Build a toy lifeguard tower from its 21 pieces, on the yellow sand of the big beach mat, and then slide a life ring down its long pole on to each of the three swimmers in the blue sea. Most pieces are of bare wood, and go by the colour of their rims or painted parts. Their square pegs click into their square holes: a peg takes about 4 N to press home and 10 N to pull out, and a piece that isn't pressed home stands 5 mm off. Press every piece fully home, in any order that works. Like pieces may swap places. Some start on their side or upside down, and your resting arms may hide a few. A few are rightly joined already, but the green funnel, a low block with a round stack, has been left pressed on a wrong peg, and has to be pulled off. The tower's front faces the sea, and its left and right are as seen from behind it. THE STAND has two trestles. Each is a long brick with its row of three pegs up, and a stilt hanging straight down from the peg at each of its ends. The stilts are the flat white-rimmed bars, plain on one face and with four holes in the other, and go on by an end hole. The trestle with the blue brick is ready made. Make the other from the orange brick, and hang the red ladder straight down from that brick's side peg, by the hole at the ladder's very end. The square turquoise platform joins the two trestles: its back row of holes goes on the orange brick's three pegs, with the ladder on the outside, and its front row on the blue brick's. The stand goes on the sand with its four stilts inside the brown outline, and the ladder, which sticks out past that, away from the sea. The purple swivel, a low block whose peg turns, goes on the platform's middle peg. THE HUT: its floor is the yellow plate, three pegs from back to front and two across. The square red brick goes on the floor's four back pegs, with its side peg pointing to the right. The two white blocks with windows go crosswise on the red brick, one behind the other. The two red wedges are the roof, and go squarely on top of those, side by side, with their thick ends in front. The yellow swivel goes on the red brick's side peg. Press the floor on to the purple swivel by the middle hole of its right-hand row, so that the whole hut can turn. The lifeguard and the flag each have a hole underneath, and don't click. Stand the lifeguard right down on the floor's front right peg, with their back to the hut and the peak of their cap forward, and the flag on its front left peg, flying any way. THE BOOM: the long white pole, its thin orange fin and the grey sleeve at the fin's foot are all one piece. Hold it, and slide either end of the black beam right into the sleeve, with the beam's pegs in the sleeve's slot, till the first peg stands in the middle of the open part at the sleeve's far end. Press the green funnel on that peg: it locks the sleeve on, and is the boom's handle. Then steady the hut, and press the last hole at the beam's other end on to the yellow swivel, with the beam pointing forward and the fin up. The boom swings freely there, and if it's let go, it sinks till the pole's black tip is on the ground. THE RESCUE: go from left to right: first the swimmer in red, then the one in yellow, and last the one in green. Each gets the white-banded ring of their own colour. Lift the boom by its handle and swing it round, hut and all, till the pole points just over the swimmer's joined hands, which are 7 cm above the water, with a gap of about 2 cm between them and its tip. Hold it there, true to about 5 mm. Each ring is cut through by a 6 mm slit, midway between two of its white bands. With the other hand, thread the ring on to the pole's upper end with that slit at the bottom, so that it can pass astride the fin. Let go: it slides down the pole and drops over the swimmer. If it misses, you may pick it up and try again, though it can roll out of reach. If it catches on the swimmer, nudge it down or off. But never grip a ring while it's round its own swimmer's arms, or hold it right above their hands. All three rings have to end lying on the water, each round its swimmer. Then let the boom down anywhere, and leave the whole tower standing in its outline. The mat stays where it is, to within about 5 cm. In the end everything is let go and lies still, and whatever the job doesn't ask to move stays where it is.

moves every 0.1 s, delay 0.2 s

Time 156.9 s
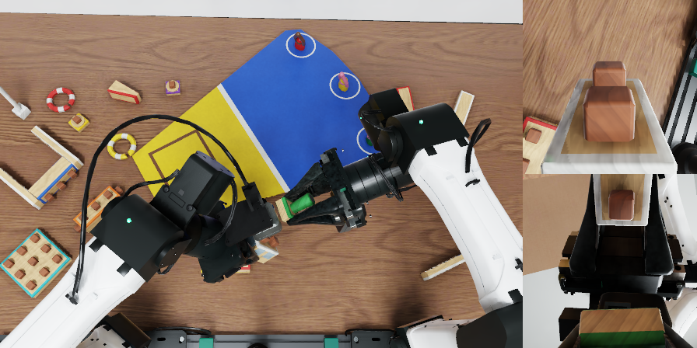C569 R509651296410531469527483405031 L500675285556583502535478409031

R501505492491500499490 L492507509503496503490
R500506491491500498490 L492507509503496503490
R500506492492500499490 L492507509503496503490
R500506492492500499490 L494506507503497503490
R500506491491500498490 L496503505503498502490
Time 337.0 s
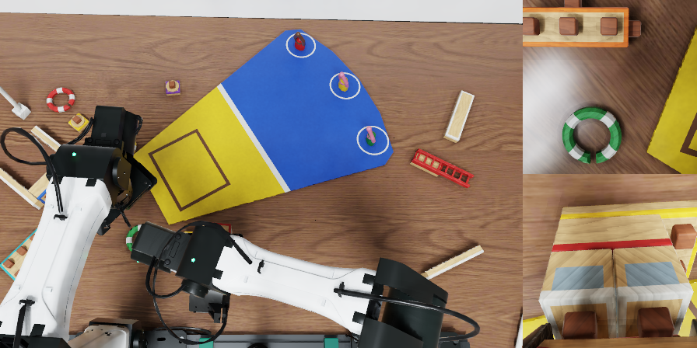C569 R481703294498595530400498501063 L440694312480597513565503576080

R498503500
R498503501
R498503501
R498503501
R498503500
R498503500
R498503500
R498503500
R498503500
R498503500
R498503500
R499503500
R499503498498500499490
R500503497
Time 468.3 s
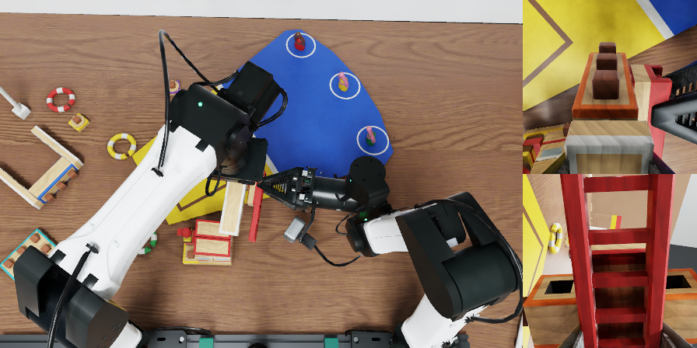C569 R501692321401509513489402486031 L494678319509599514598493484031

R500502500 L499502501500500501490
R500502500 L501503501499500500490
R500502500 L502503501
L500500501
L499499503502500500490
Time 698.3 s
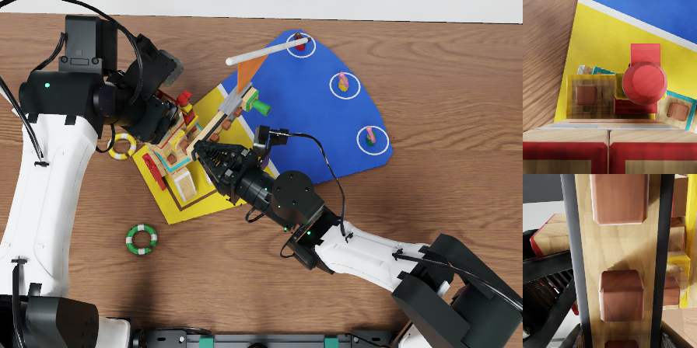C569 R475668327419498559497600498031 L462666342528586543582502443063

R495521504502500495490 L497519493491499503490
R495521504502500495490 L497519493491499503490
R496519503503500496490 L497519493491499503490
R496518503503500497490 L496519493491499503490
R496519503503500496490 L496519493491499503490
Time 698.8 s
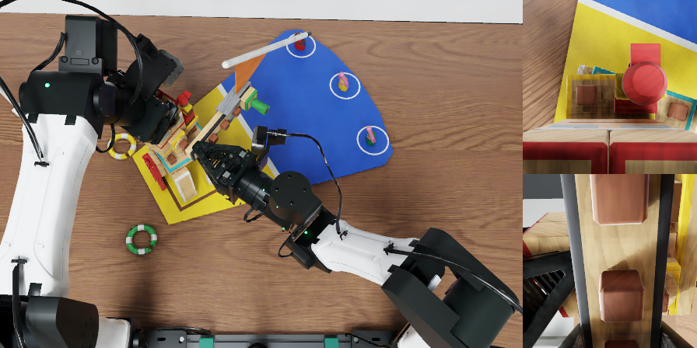C569 R474670327419498559499600503031 L462666342528586543582502443063

R497519502501500496490 L497519493491499503490
R497515502500500497490 L497519493491499503490
R498512501 L497519493491499503490
R498511501 L497519493491499503490
R498512501 L497519493491499503490
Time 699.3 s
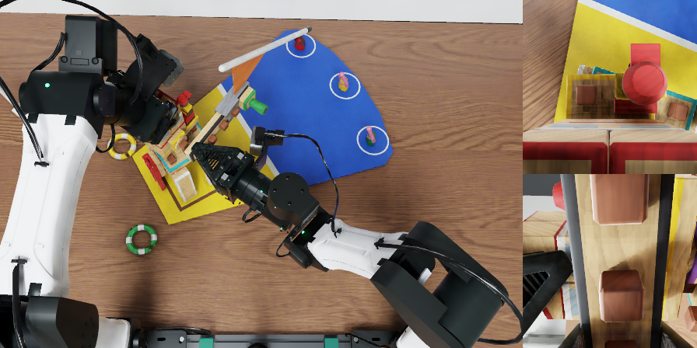C569 R474672328419497559501600506031 L462666342528586543582502443063

R498512501 L497519493491499503490
R498512501 L497519493491499503490
R498512501 L497519493491499503490
R498512501 L497519493491499503490
R498510501 L497519493491499503490
R499505500 L497519493491499503490
L497519493491499503490
L497519493491499503490
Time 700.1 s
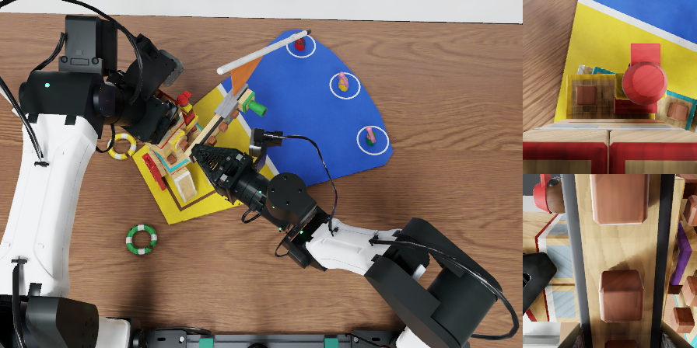C569 R473675328419499559503600505031 L462666342528586543582502443063

L497519493491499503490
R497500501 L497519493491499503490
R494501503 L497519493491499503490
R492500505 L497519493491499503490
R491497506 L497519493491499503490
R493493503 L497519493491499503490
R494493501 L497519493491499503490
R495496499 L497519493491499503490
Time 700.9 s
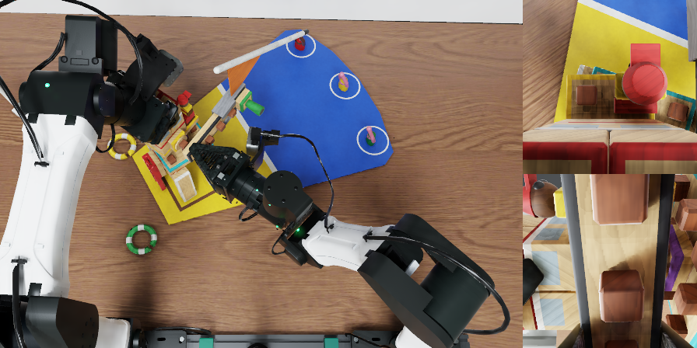C569 R472676330419500559503600505031 L462666342528586543582502443063

R495497499500499500490 L497519493491499503490
R496498500 L496519493491499503490
R497499501 L496519493491499503490
R497498502500500500490 L497519493491499503490
R497497502 L497519493491499503490
R497497501 L497519493491499503490
R496497500 L497519493491499503490
R496497500 L497519493491499503490
R497497500 L497519493491499503490
R496497500 L497519493491499503490
R496497500 L497519493491499503490
R497497500 L497519493491499503490
R497497500 L497519493491499503490
R496497500 L497519493491499503490
R496497500 L497519493491499503490
R496497500 L497519493491499503490
R497497500 L497519493491499503490
R497497500 L497519493491499503490
R497497501 L497519493491499503490
R497497501 L497519493491499503490
R497497501 L497519493491499503490
R497497500 L496519493491499503490
R497497500 L497519493491499503490
R497496501 L497519493491499503490
R497495501501500502490 L497519493491499503490
R496496500501499502490 L497519493491499503490
R496496499501498501490 L497519493491499503490
R496498499 L497519493491499503490
R496499499500498500490 L497519493491499503490
R497499501500499500490 L497519493491499503490
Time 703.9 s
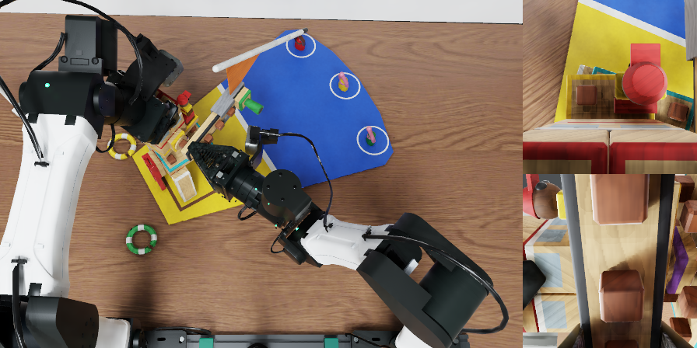C569 R472676330419499559503600505031 L462666342528586543582502443063

R498498502500500500490 L497519493491499503490
R497497501 L497519493491499503490
R497495500501500501490 L497519493491499503490
R496496500500499501490 L497519493491499503490
R496497500 L497519493491499503490
R497497500 L497519493491499503490
R497497501 L497519493491499503490
R497497501 L497519493491499503490
R496497500 L497519493491499503490
R496497500 L497519493491499503490
R496497500 L497519493491499503490
R497497500 L497519493491499503490
R497497501 L497519493491499503490
R500497498 L496519493491499503490
R503496494501498502490 L496519493491499503490
R503497494500498501490 L497519493491499503490
R503498494 L497519493491500503490
R500500497 L497519493491499503490
R497500499 L497519493491499503490
R497498500 L497519493491499503490
R496497500500500501490 L497519493491500503490
R496499499 L497519493491500503490
R496501499500499500490 L497519493491499503490
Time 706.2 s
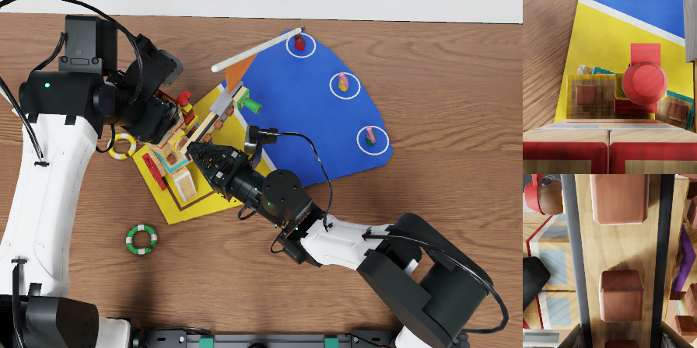C569 R471675330418498558502600506031 L462666342528586543582502443063

R498502500 L497519493491499503490
R499502500499500500490 L497519493491499503490
R499501501 L497519493491500503490
R500500501499501500490 L497519493491500503490
R499499500500500501490 L497519493491499503490
R498498499 L497519493491499503490
R498500499 L497519493491499503490
R499501499 L497519493491500503490
L497519493491500503490
L497519493491499503490
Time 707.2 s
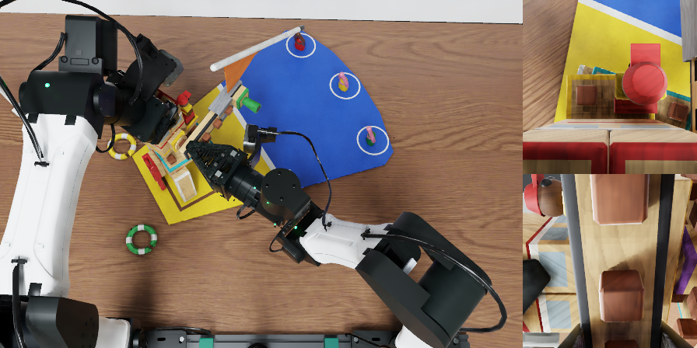C569 R471675330418498558502600506031 L462666342528586543582502443063

L497519493491499503490
L497519493491499503490
L497519493491500503490
L497519493491500503490
L497519493491499503490
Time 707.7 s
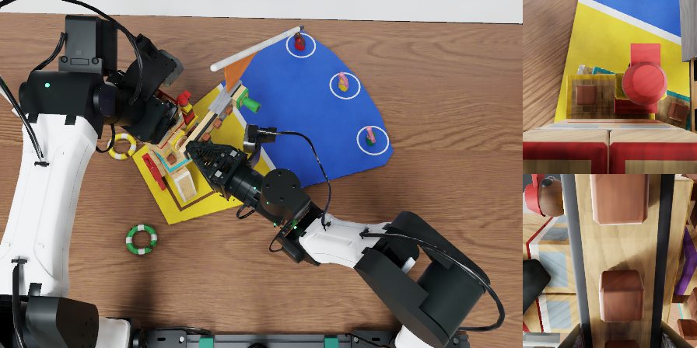C569 R471675330418498558502600507031 L462666342528586543582502443063

L497519493491499503490
R498500500498500499490 L502519491491501501490
R497500501498501498490 L507519489490502499490
R495498502 L513519487489503496490
R494496502500501500490 L517519485488504494490
R493495502 L524518482487506491490
R491494503 L530518479486508489490
R492494502 L530518480487507489490
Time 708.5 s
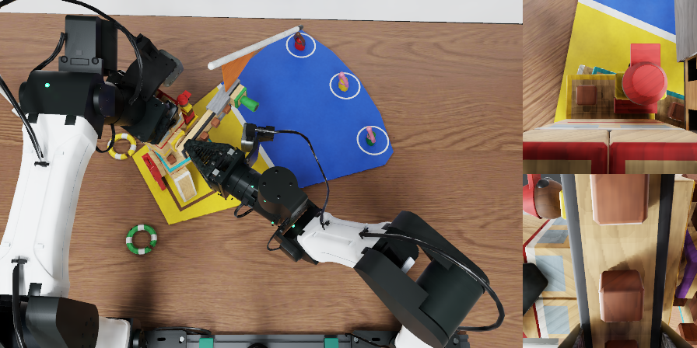C569 R470675331419499558503600506031 L462666342528586543582502443063

R494494501 L529518480487507489490
R494494501 L529518480487507489490
R494494501 L529518480487507489490
R497496501 L513519487489503496490
R499499501500500500490 L496519493491499502490
L497519493491499502490
L498519492491499502490
L499519492491500502490
L499519492491500502490
L499519492491500501490
L499519492491500501490
L500519492491500501490
L500520492491500502490
R501499500 L500519492491500502490
R502499499 L500519492491500502490
R504499498 L499519492491500501490
R506499496 L499519492491500501490
R508500495 L500519492491500501490
R509500494 L500519492491500502490
R511500493 L500519492491500502490
R512500493 L499519492491500502490
R514500492 L499519492491500502490
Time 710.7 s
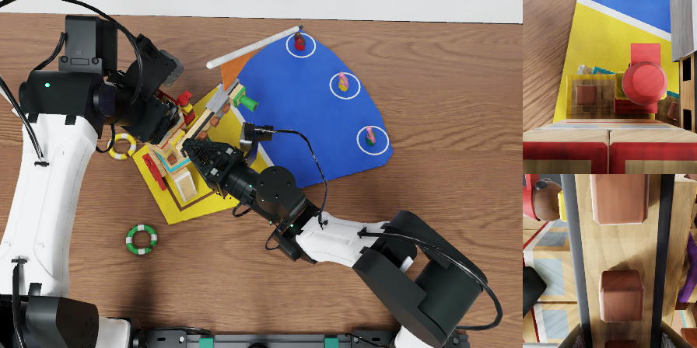C569 R469675331419499559502600506031 L462666342528586542582501443063

R515500492 L498519493491499502490
R515500491 L497520493491499503490
R513500490 L495519493492499503490
R513501490 L493519493492498504490
R513501489 L491520493491497505490
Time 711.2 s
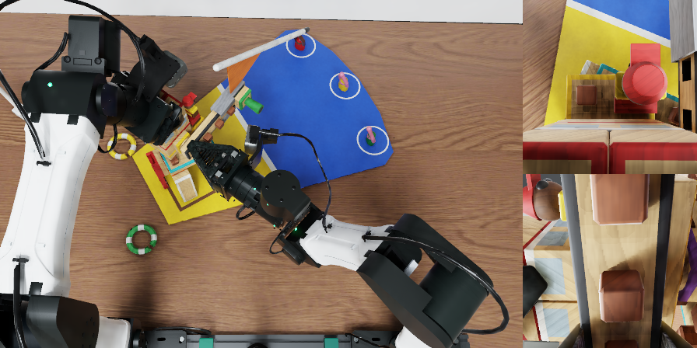C569 R472675330420498560502600506031 L464666341531586541581499441063

R513501488 L490520493491497505490
R500500500500500500490 L488519494492497506490
R500500500 L487519495492496506490
L486520494492496506490
R502500501 L487520494492496506490
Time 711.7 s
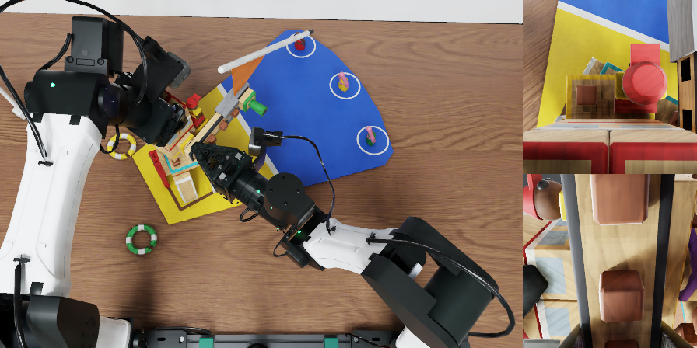C569 R473675329420498560502600506031 L465666341533585540580498439063

R502499501 L487520494492496506490
R501500501 L487520494492496506490
R501500501499500501490 L487520494492496506490
R501500501497500502490 L487520494492496506490
R501500501495500504490 L487520494492496506490
R501500501492500505490 L487520494492496506490
R501500501490499506490 L487520494491496506490
R501500501488499507490 L487520494491496506490
R501500501488499508490 L487519494492496506490
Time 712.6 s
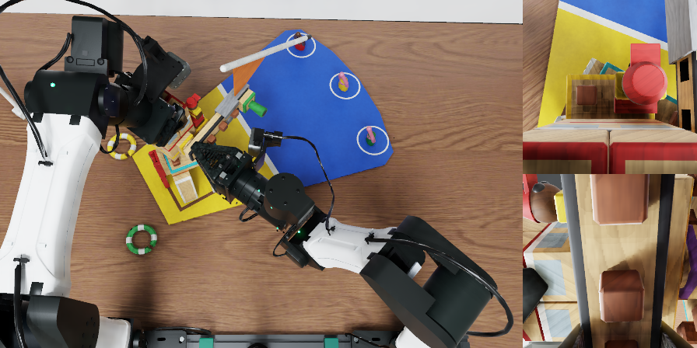C569 R473675329420498560499600502031 L465666341533585540580498440063

R501498501488499508490 L487519495492496506490
R501497500488499509490 L487519494492496506490
R501497500491499507490 L487519494492496506490
R501497501493499506490 L487519494492496506490
R501497501495499504517 L492511493495498505490
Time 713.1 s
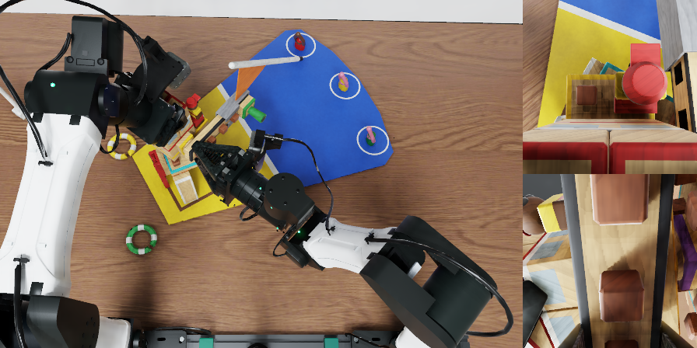C569 R473675329420498560490599489031 L465666341533585540580498440063

R501498501497500503517 L496502492498499504490
R501497500498500502515 L500499494499500502490
R502499500 L503496496501501500490
R508500497 L503496497501501500516
R513500494 L503496497501501500516
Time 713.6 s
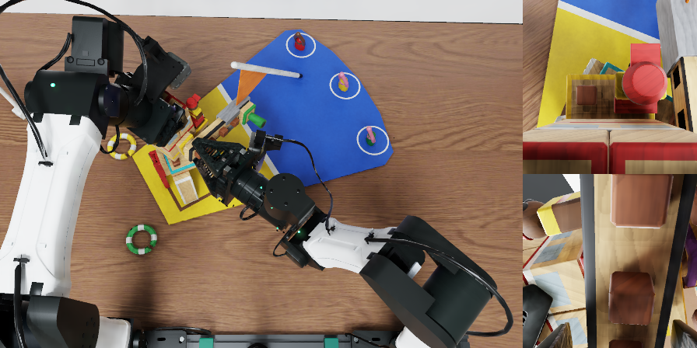C569 R473674329420497560486598486046 L465666341533586540580498439063

R522501488 L499495496501500500513
R529501482 L496494496500499500500
R527499483 L495488493
R523500488498500500500 L492482490
R516502495 L491473489501500500500
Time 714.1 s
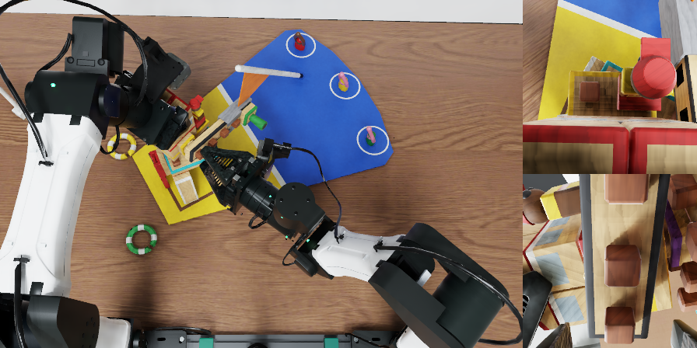C569 R477675325420498560486598486046 L465667340533586539580497440077

R512502498 L491464491503501500500
R510503499 L494465495506501500500
R510503499 L497472499506502500500
R510503499 L499480499505502499500
R509502499 L500481500505501499500
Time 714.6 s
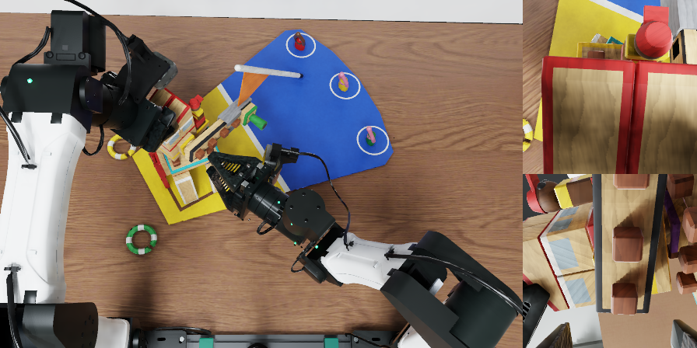C569 R480674323420497560486598486046 L461662336531588536581496441077

R509503499 L500484499504501499500
R509502499 L500484500504501499500
R509503499 L500484500504501499500
R509502499 L500485500504501499500
R509503499 L500485500504501499500
R509503499 L500485500504501499500
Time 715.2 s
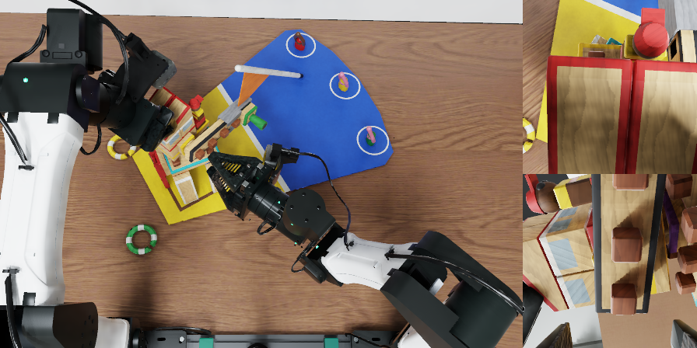C569 R480674323420497560486598486046 L461661336531587537580496441077

R509503499 L500485500504501499500
R509502499 L500486500504500499500
R509502499 L500486500504500500500
R507501500 L501487499504500500500
R506503500 L501487499504500500500
R506503500 L500488499504500500500
R506503499 L501488499504500500500
R506503499 L501488499504500500500
R506503500 L500488499503500500500
R506503500 L501488499503500500500
R506503500 L501488500504500500500
R506503500 L501488499504500500500
R505503499 L501488499503500500500
R505503499 L500489499503500500500
R504501500 L500488499503500500500
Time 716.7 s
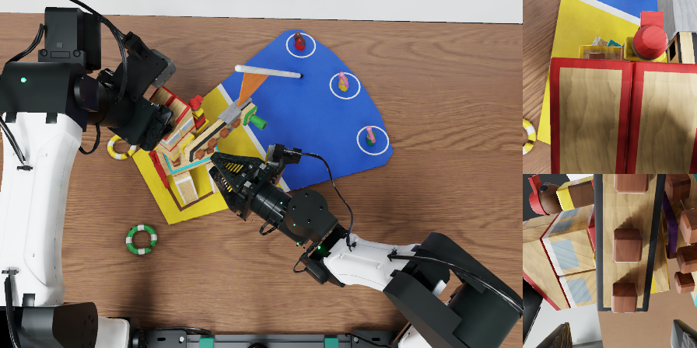C569 R481674323420498560486598485046 L461660336532587537580496441077

R504501500 L501489499503500500500
R504501500 L501489499503500500500
R504501500 L501489499503500500500
R503501500 L500489499503500500500
R501501495504502497500 L501489499503500500500
R500500491509503494500 L501489499503500500500
R501501486521508485500 L500489499503500500500
R502500482531513477500 L500489499503500500500
R507501481538517470500 L501489499503500500500
R513501484542521465500 L501489499503500500500
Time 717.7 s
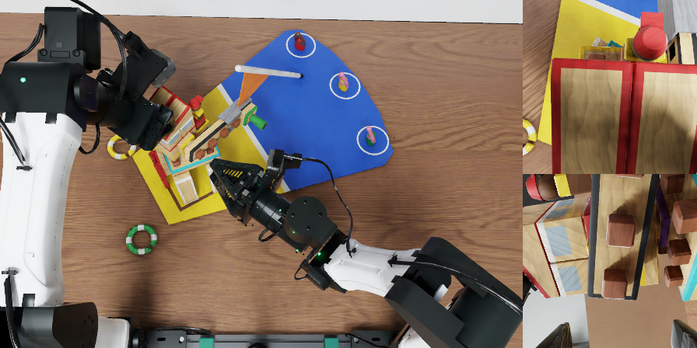C569 R480675319421498561494600495046 L461660336532587538580496441077

R509507491543523460500 L501489499503500500500
R504513496543523457500 L500489499503500500500
R495523502541524454500 L501489499503500500500
R486533506539524451500 L501491499
R480535505538523450500 L500493498
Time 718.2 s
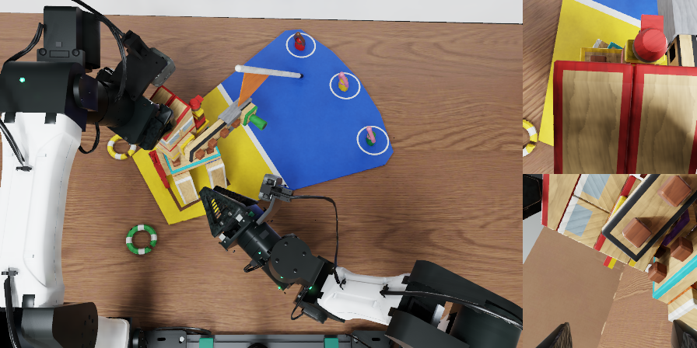C569 R479678311432497574539584539046 L461659337532587538580497441077

R480536502537523449500 L500493498
R483536503531521453500 L501493498
R487535505526520456500 L501492498
R495518513518516469500 L500493498
R499505519512512480500 L501493498
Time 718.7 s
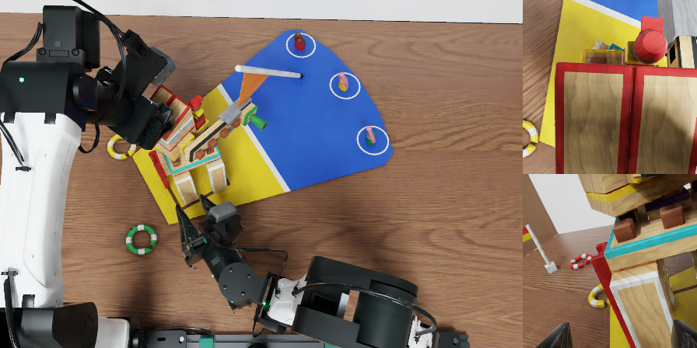C569 R469694312449499586583526550046 L461659337532587538580497441077

R501498516507508490500 L501493498
R501502512503505493500 L500493498
R503507508501504494500 L501493498
R502507506500503496500 L501493498
R501506505500503497500 L501493498
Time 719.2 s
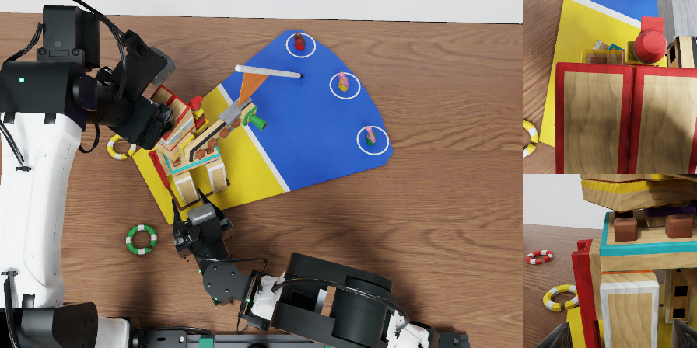C569 R468695316457497590590503543046 L461659337532587538580497441077

R501506505500503498500 L500493498
R501505505500503498500 L500493498
R501505505500503498500 L501493498
R501505505500503498500 L501493498
R501505505500503498500 L500493498
R501505505500502498500 L501493498
R501505504 L501493498
R501503502 L500493498
R500503501 L500493498
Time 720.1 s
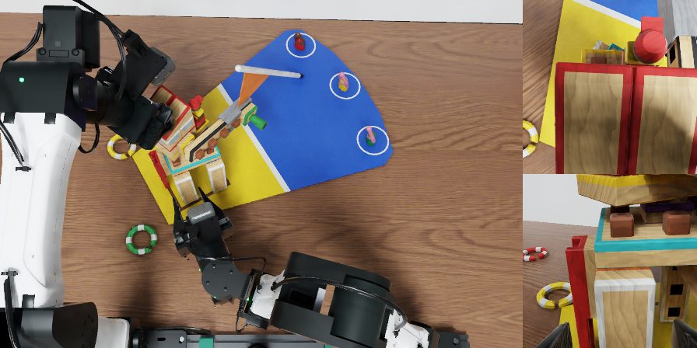C569 R468696317458498591591501542046 L461659337532587538580497441077

R500503501 L501493498
R500503501 L501493498
R500503501 L500493498
R500503501 L500493498
R500502501 L501493498
L501493498
L500493498
L500493498
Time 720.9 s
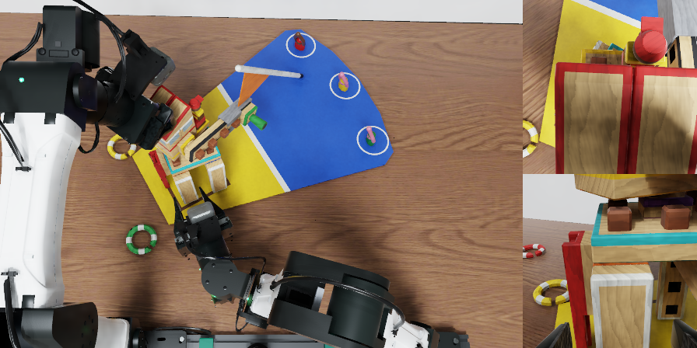C569 R468697317458499591591500542047 L461659337532587539580497441077

L501493498
L501493498
L500493498
L501493498
L501493498
L500493498
R499500499 L501493498
R499501498 L501494498
R499500498 L500494498
R499500498 L500494498
R498500498 L501494498
R498500498 L501494498
R498500498 L500494498
R499500498 L501494498
R499500498 L501494498
R499500498 L500494498
R499500498 L500494498
R499500498 L501494498
R499500498 L501494498
R499500498 L500494498
L500494498
L501494498
L501494498
L500494498
L500494498
L501494498
L500494498
L500494498
L501494498
L501494498
L500494498
L500494498
L501494498
L501494498
R499499503 L501494498
R497499507 L500494498
R494498514 L500494498
R491498522 L501495498
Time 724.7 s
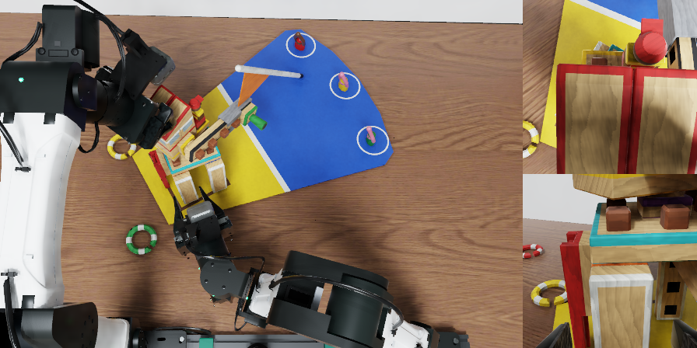C569 R468697317459499591591500541047 L461659337532587539580497441077

R490498527 L501495498
R488498527499499501500 L500496498
R488498521 L501496498
R490498517500498502500 L501496498
R493499511 L500496498
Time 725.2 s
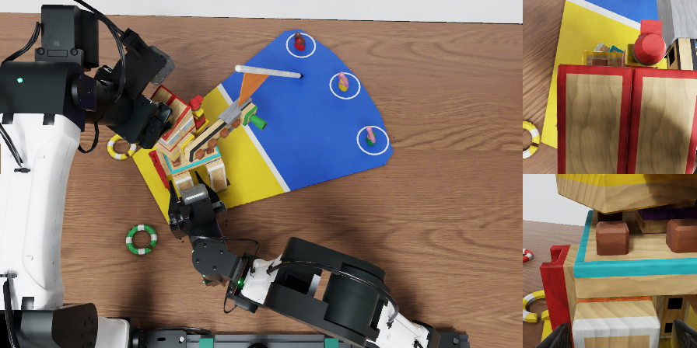C569 R466697325461499592592499539047 L461658337532586539580498441077

R496501507 L500496498
R497500504 L500496498
R498498504 L501496498
R498498504 L501496498
R498499504 L500496499
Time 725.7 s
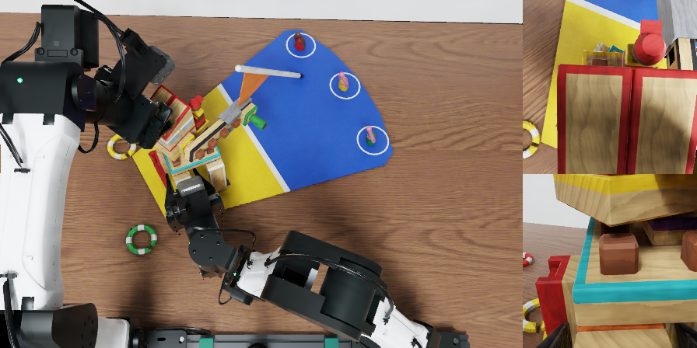C569 R464697328460499592592500540047 L461658337532586539580497441077

R498499504 L500497499
R499499504 L501498499
R499499504 L501498499
R499499504 L500498499
R499499504 L500498499
R499499504 L500498499
R499499504 L501498499
R499499504 L501498499
R499500502 L501498499
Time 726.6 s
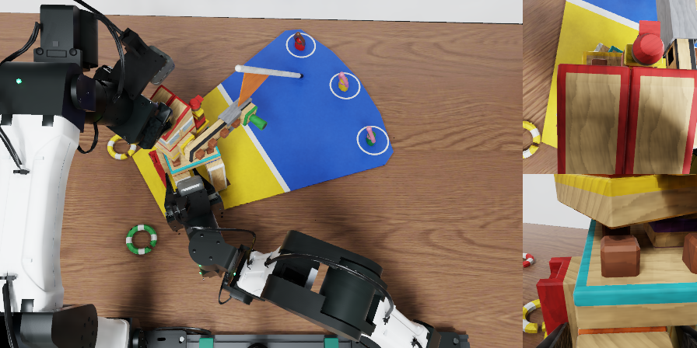C569 R464697328460499592592500540047 L461658336532586540580498441077

hold
hold
hold
R499500500499500500460
R499500500499500500460
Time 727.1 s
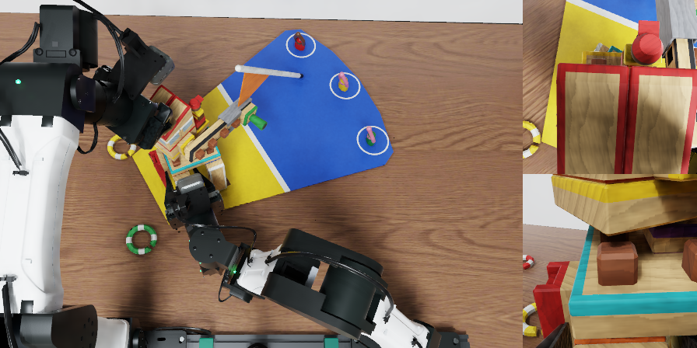C569 R464696329460499591591500540047 L461657336532586540580498441077

R500499500500500501470
R500499500500500501470
R500499500500500501470
hold
hold
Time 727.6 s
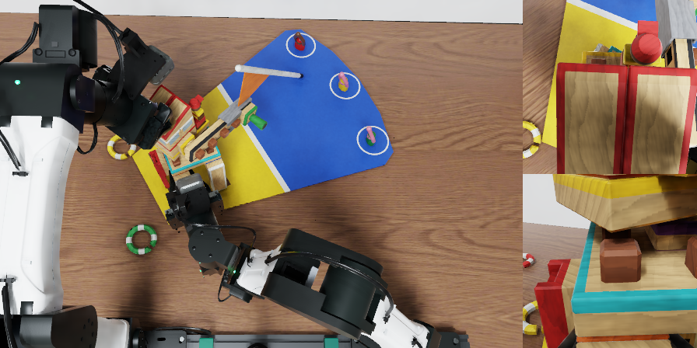C569 R464697329459499591591500541031 L461657336532586540580498441077

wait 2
L494505490497496496500
L489509479495493493500
L480517464492483485500
L474524455490476478500
L471538464489468471500
L471547477489465465500
L472560484489463460500
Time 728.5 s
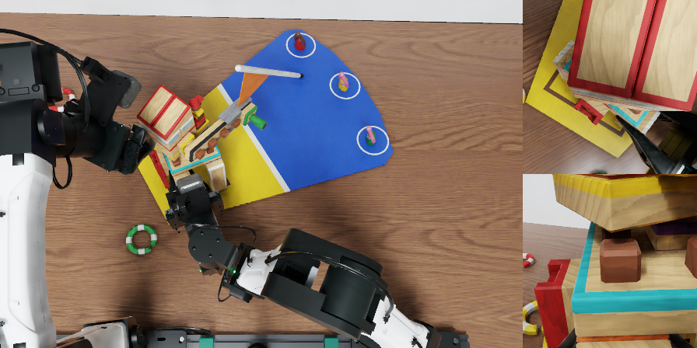C569 R464697329459499591591500541031 L452660325534584542590484459077

L472565486489462457500
L477563481492461454500
L482558476495461453500
L491551471497463453500
L497544470500465454500
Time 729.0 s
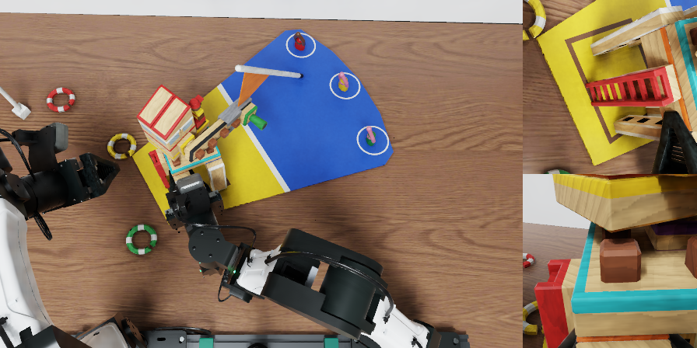C569 R464697329459499591591500541031 L434684320543572555581443512077

L501528477502473463500
L504515483504481470500
L506504492504490481500
L507502496503495488500
L507502498502498492500
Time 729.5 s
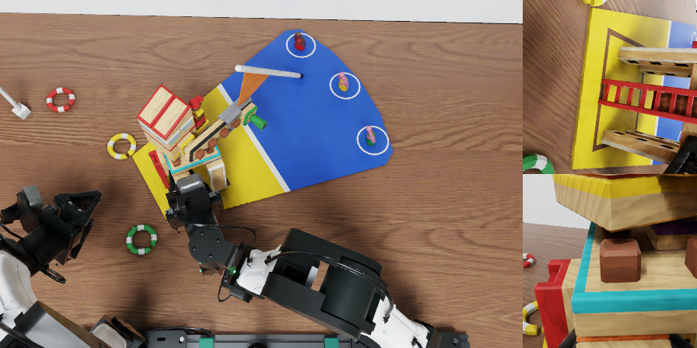C569 R464697329459499591591500541031 L429698311543554572539416539077

L507504497501499494500
L506505497501499495500
L506506497501500496500
L506506497501500496500
L506506496501500496500
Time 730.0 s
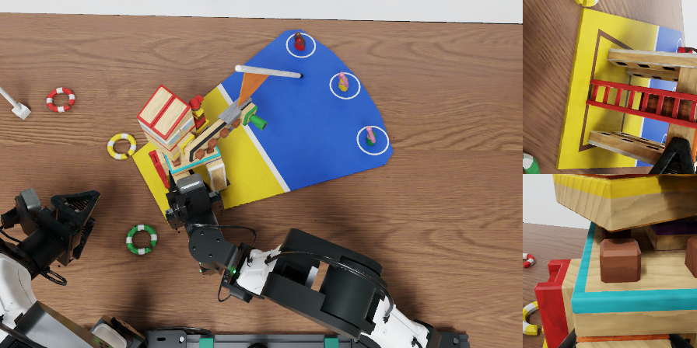C569 R464697329459499591591500541031 L429697311544551574534414538077

L506506496500500496500
L506506496500500496500
L506506497500500496500
L506506497500500496500
L506506496500500496500
L506506496500500496500
L506506497500500496500
L506506497500500496500
L506506496500500496500
L506506496500500496500
L506506497500500496500
L506506497500500496500
L506506496500500496500
L506506496500500496500
L506506497500500496500
L506506497500500496500
L506506496500500496500
R499500501500498500490 L506506496500500496500
R498500501500495500490 L506506497500500496500
R496501501500493500490 L506506497500500496500
R495501501500491500490 L506506496500500496500
R495502499500490499490 L506506496500500496500
R495502498500490499490 L506506496500500496500
R496502497500492498490 L506506497500500496500
